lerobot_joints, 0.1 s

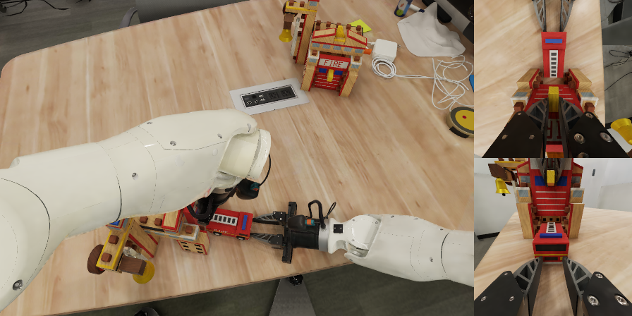R joints -31 -31 -28 -80 63 -43 21, 380 -147 15, 40 87 -29, 91 -42 0, 29. L joints -21 -98 40 -73 -44 41 -61, 430 -36 144, 10 23 -97, -91 42 0, 14. Camera 171 -46 744, 50 -12 -86, -24 -97 0
{"right_j1.pos": -31.2, "right_j2.pos": -30.9, "right_j3.pos": -28.3, "right_j4.pos": -80.4, "right_j5.pos": 62.9, "right_j6.pos": -42.7, "right_j7.pos": 20.9, "right_grip.pos": 32, "left_j1.pos": -21.0, "left_j2.pos": -98.2, "left_j3.pos": 40.3, "left_j4.pos": -73.1, "left_j5.pos": -43.8, "left_j6.pos": 41.0, "left_j7.pos": -61.3, "left_grip.pos": 15}

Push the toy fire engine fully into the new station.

{"right_j1.pos": -30.7, "right_j2.pos": -34.1, "right_j3.pos": -27.6, "right_j4.pos": -80.8, "right_j5.pos": 62.5, "right_j6.pos": -40.4, "right_j7.pos": 18.4, "right_grip.pos": 32, "left_j1.pos": -21.0, "left_j2.pos": -98.2, "left_j3.pos": 40.3, "left_j4.pos": -73.0, "left_j5.pos": -43.8, "left_j6.pos": 41.0, "left_j7.pos": -61.3, "left_grip.pos": 0}
